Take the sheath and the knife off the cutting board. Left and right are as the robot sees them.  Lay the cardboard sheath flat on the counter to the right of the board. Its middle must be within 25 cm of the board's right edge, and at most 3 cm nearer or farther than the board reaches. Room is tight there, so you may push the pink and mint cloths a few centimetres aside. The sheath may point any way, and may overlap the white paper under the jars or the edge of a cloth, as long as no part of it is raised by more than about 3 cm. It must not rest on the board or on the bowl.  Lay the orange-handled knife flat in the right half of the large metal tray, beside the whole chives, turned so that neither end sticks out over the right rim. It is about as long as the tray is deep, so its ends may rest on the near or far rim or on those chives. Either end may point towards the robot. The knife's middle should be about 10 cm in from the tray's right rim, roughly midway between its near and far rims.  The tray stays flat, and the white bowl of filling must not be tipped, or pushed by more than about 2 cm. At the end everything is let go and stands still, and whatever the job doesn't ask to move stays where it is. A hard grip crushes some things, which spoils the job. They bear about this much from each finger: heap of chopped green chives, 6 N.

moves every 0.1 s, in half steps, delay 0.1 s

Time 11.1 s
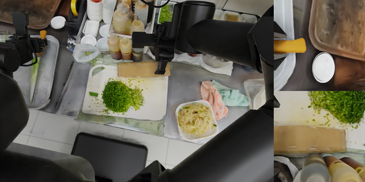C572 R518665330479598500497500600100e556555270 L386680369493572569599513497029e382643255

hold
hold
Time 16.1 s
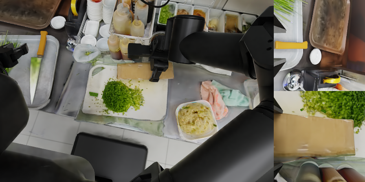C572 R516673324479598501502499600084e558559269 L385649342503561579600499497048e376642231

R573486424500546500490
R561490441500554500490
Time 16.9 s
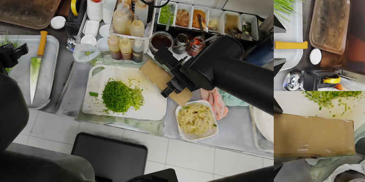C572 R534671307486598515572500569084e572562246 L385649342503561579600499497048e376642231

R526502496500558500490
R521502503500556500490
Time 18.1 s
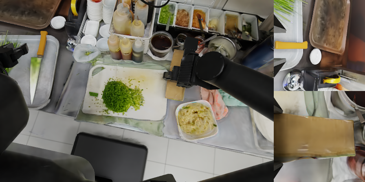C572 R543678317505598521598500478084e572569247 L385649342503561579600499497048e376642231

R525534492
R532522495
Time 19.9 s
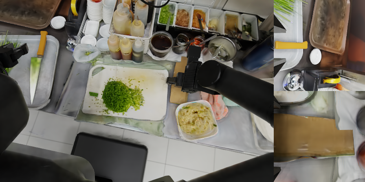C572 R550688315505598521598500479097e571573249 L385649342503561579600499497048e376642231

R499452488
R496420480508500500500
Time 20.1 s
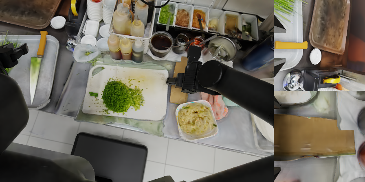C572 R550686313505598520598499479097e572572246 L385649342503561579600499497048e376642231

R492396473518500498500
R491394469522500497500
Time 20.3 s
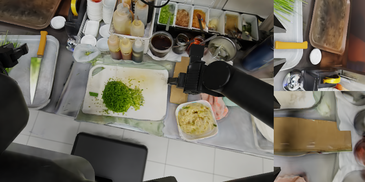C572 R549677310506597523598499479097e574570239 L385649342503561579600499497048e376642231

R490400472522500497500
R491426479516500498500
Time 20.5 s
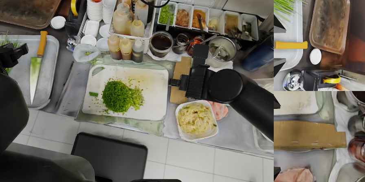C572 R548667307508595530598499479097e576569227 L385649342503561579600499497048e376642231

R493448489512500499500
R499474496508500500500
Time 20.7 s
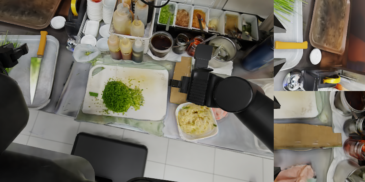C572 R548660305508593535598499479097e577571218 L385649342503561579600499497048e376642231

R500490500
hold
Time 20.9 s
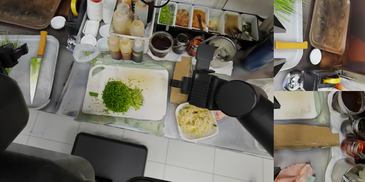C572 R548658304508593537598500479097e577571216 L385649342503561579600499497048e376642231

hold
hold
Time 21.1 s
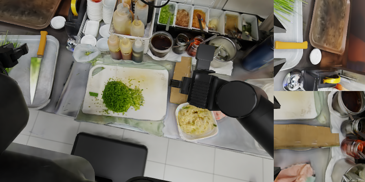C572 R547658304508593537598500479097e577571215 L385649342503561579600499497048e376642231

hold
hold
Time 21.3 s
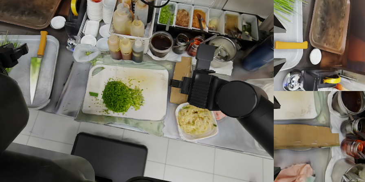C572 R548658304508593537598500479097e577571215 L385649342503561579600499497048e376642231

hold
hold
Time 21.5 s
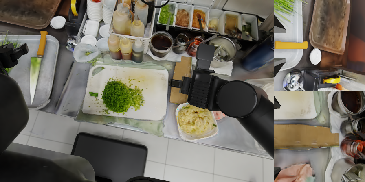C572 R548658304508593537598500479097e577571215 L385649342503561579600499497048e376642231

hold
hold
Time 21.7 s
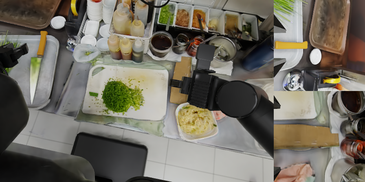C572 R547658304508593537598500479097e577571215 L385649342503561579600499497048e376642231

hold
hold
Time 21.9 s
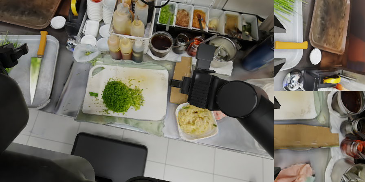C572 R547658304508593537598500479097e577571215 L385649342503561579600499497048e376642231

hold
hold
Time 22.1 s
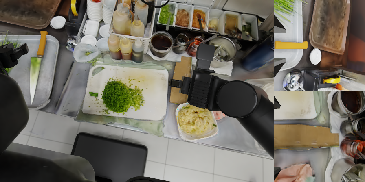C572 R547658304508593537598500479097e577571215 L385649342503561579600499497048e376642231

done
